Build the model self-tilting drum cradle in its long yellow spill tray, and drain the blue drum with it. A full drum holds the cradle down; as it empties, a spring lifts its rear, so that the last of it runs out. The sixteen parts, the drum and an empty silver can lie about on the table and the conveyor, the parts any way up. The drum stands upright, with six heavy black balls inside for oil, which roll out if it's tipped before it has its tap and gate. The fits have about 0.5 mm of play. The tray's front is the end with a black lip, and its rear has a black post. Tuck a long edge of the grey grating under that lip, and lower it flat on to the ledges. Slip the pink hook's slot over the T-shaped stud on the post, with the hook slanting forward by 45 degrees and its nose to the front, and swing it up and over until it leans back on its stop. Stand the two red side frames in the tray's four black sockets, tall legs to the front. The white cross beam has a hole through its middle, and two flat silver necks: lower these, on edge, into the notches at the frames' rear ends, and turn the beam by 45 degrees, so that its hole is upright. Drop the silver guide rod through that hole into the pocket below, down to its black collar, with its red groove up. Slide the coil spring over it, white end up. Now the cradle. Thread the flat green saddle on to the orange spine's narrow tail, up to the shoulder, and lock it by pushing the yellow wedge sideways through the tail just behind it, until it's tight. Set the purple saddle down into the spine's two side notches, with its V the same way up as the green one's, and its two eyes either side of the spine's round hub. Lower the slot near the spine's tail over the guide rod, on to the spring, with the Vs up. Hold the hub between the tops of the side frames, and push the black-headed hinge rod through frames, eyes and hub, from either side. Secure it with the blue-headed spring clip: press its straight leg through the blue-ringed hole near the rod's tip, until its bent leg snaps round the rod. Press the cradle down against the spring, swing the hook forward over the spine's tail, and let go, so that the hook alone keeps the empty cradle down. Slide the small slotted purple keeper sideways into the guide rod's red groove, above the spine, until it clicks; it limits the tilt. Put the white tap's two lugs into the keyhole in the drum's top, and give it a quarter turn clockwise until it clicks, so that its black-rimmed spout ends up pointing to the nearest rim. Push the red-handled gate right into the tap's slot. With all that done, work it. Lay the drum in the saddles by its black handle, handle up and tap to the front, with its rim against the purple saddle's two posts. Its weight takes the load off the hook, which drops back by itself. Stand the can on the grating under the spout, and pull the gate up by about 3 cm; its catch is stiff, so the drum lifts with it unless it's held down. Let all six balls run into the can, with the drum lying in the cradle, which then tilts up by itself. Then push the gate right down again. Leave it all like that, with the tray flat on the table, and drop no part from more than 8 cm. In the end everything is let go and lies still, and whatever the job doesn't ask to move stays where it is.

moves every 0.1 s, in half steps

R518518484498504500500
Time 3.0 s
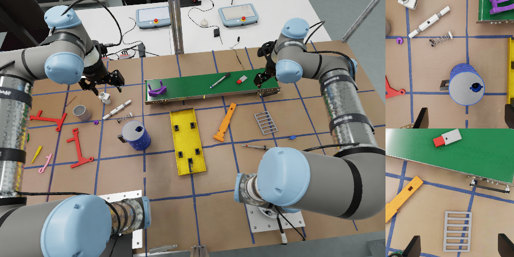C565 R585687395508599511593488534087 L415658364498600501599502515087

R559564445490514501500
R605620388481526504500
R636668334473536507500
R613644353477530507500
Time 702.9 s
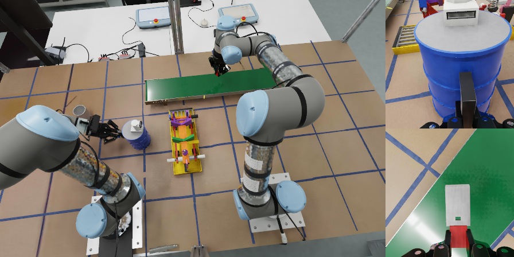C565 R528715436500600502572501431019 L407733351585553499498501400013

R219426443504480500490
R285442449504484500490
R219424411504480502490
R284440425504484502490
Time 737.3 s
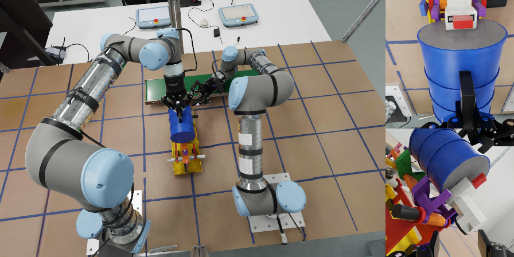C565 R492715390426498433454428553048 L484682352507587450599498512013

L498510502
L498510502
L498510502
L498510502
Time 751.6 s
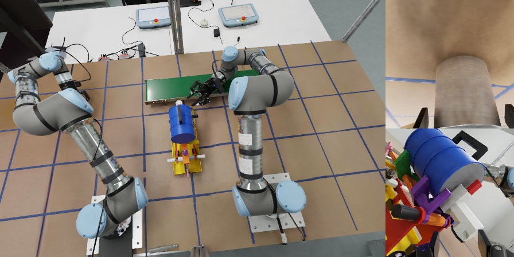C565 R492715390426498433454428553048 L336740390525571434594499534087

L501504494
L500504496
L500504496
L500504496
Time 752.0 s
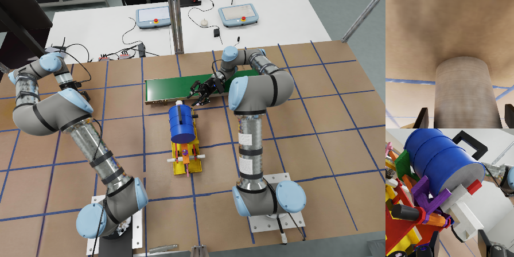C565 R492715390426498433454428553048 L336741390525571434594499534087

L500502496
hold
hold
hold
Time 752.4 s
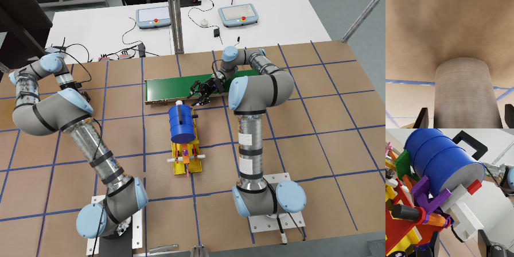C565 R492715390426498433454428553048 L336741389525571434594499534087

hold
L500498498500500500460
L500498500500500500460
L500498500500500500460
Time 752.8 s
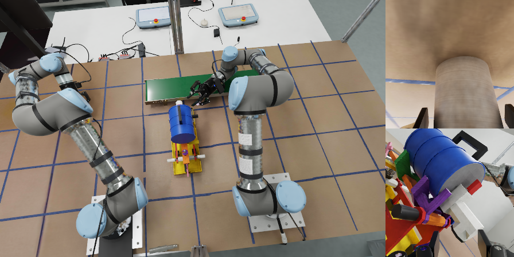C565 R492715390426498433454428553048 L336741389525571434594499535081

hold
L500500500500500500460
L500500500500500500460
L500500500500500500460
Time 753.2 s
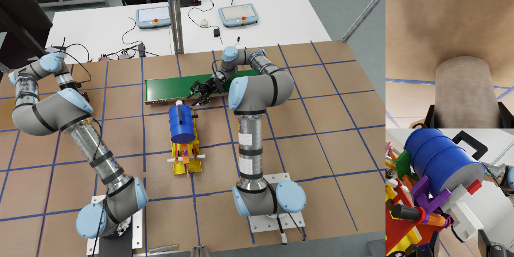C565 R492715390426498433454428553048 L336741389525571434594499534071

L500500500500500500460
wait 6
L500488500
L500476500
L500464502
L500456502
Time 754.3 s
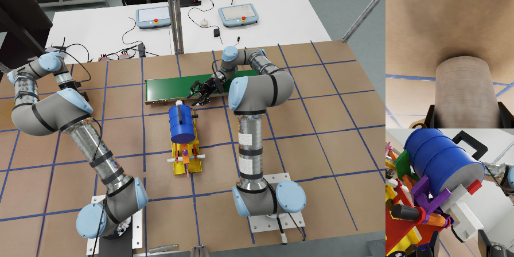C565 R492715390426498433454428553048 L336739389525571434594499534071

L500452502
L500462502
L502472502
L502484502
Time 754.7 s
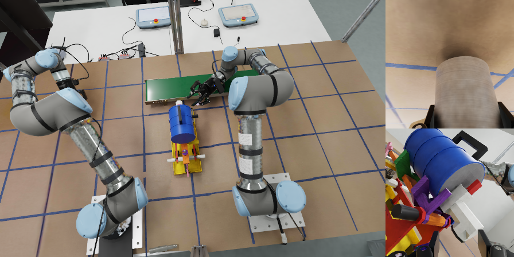C565 R492715390426498433454428553048 L336734389525571434594499534071

L502490502
L502496502
hold
hold
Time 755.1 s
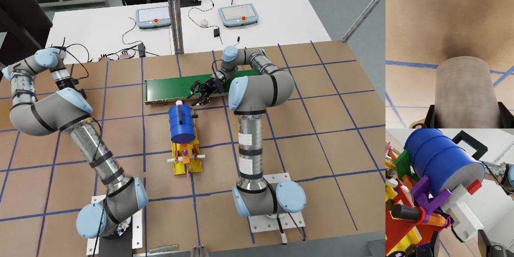C565 R492715390426498433454428553048 L336733389525571434594499535071

hold
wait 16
L500500500500500500516
L500500500500500500516
L500500500500500500516
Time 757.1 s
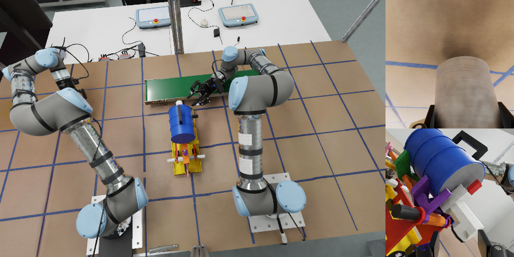C565 R492715390426498433454428553048 L336733390525571434594499535071

L500500500500500500516
L500500500500500500516
hold
hold
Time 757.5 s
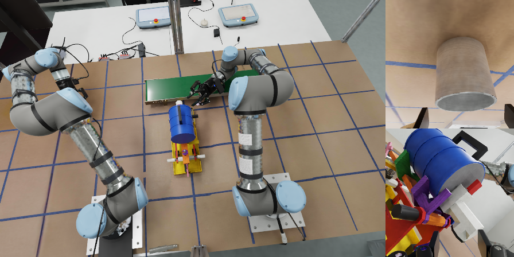C565 R492715390426498433454428553048 L336733389525571434594499535087

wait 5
L495492507
L492484515
L489476525
L488472531
L488468535
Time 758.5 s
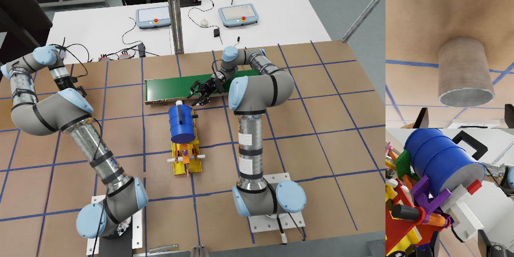C565 R492715390426498433454428553048 L335731392525571434594499535087

L490468535
L489468537
L490468535
L489468537
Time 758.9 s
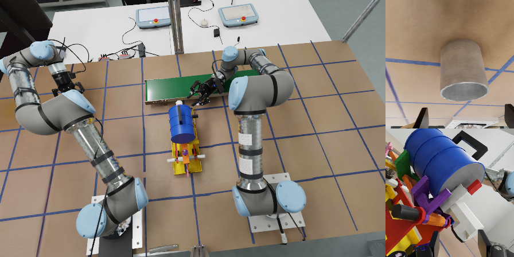C565 R492715390426498433454428553048 L333727396525571434594499534087

L490468535
L493476527
L496482518
L499490510
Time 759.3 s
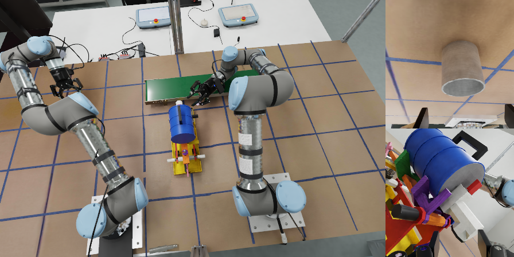C565 R492715390426498433454428553048 L332724399525571434594499534087

L501494506
L501498504
hold
hold
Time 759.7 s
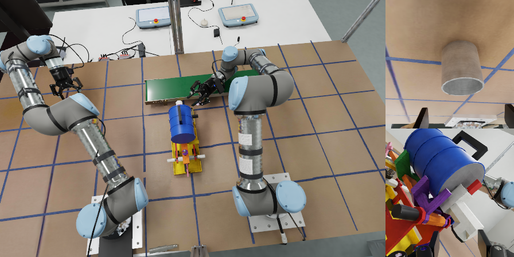C565 R492715390426498433454428553048 L332723400525571434594499534087

hold
hold
hold
L503510494
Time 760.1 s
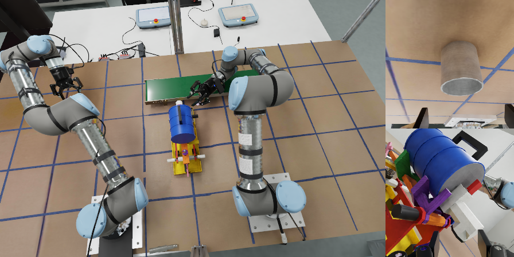C565 R492715390426498433454428553048 L332723400525571434594499535087

L503522488
L506530483
L507532479
L507536477
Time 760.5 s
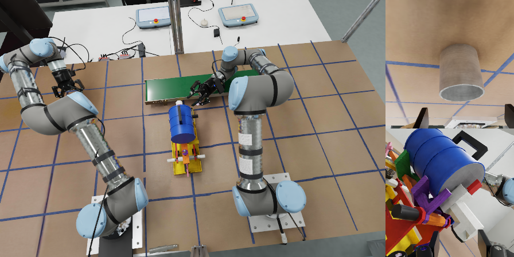C565 R492715390426498433454428553048 L333727399525571434594499535087

L507536477
L507534477
L504526482
L504522482
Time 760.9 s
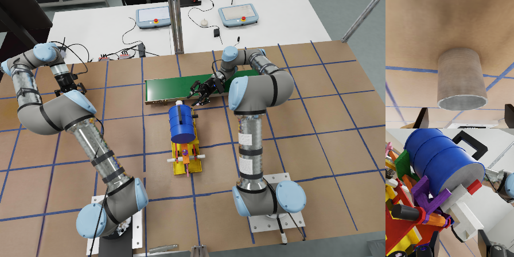C565 R492715390426498433454428553048 L334731396525571434594499535087

L502522484
L502520484
L502520484
L502520484
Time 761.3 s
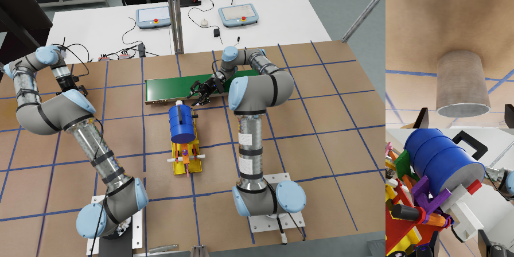C565 R492715390426498433454428553048 L335734395525571434594499535087

L502518486
L502516486
L501514488
L501512488
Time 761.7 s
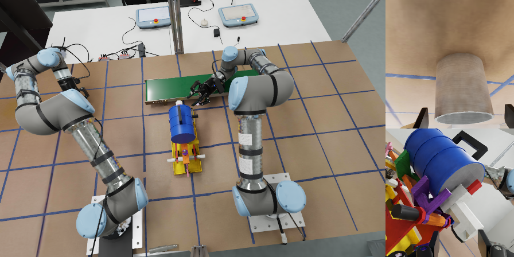C565 R492715390426498433454428553048 L335737393525571434594499535087

L501510490
L499508490
L499508492
L499506492
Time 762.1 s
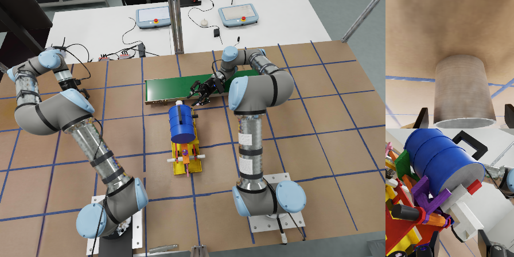C565 R492715390426498433454428553048 L336738392525571434594499535087

L499506492
L499504492
L499502494
L499502494
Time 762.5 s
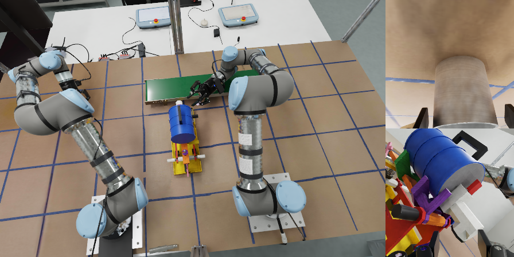C565 R492715390426498433454428553048 L336739392525571434594499535087

L499502494
L499502494
L499502494
L499502494
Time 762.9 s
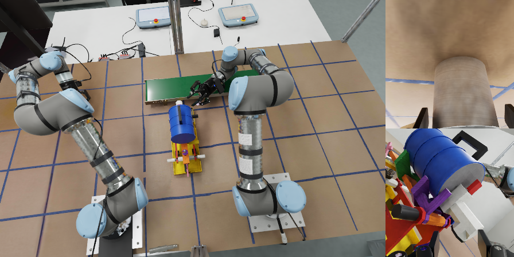C565 R492715390426498433454428553048 L336740391525571434594499535087

L499504494
L499504494
L499504494
L497502494
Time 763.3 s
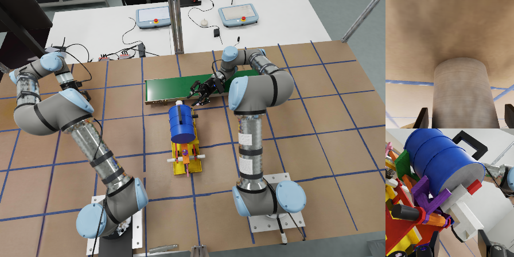C565 R492715390426498433454428553048 L337741391525571434594499535087

L497500496
L497498496
L496498498
L496496498
L498496498
hold
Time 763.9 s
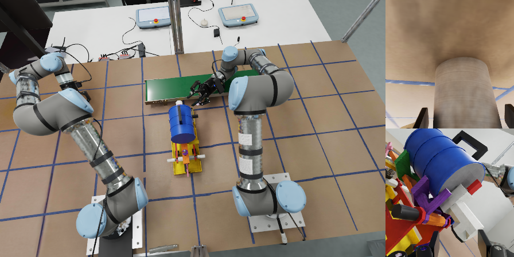C565 R492715390426498433454428553048 L336741390525571434594499535087

hold
hold
hold
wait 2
L500502500500500500460
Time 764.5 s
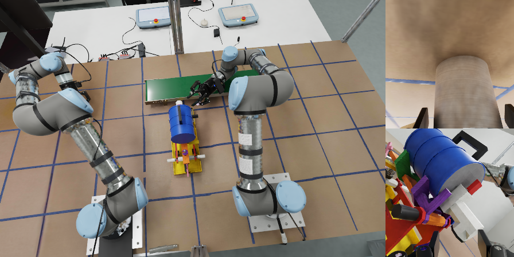C565 R492715390426498433454428553048 L336740390525571434594499534087

L500502500500500500460
L500502500500500500460
hold
L500502500500500500460
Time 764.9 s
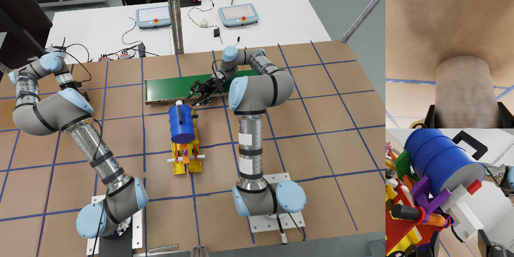C565 R492715390426498433454428553048 L336740390525571434594499534071

L500502500500500500460
L500502500500500500460
L500502500500500500460
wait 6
L500490500
L500478500
L500466500
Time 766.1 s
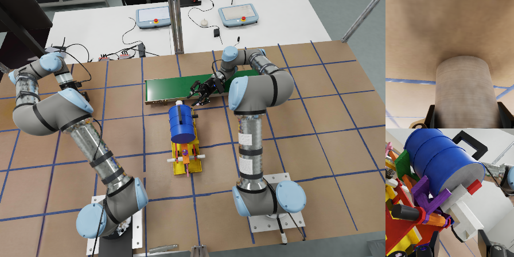C565 R492715390426498433454428553048 L336740390525571434594499534071

L500454500
L500448502
L500454502
L500466502
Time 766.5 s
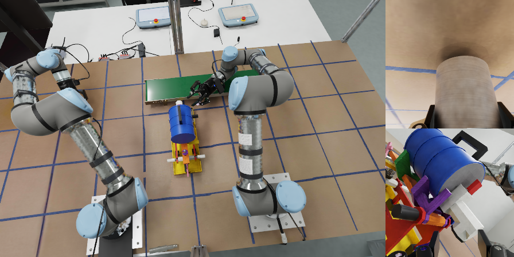C565 R492715390426498433454428553048 L336735390525571434594499534071

L500478502
L500486502
L500492502
L500494502
